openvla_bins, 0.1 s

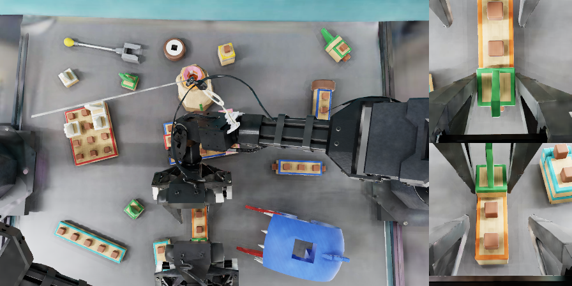R -41 150 647, 2 87 48, -100 1 1, 50. L -32 217 654, 0 -38 93, 100 -3 -1, 30. Camera 721, 0 -12 -99

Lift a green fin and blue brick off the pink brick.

128 128 128 127 128 128 191 128 128 128 128 128 127 0
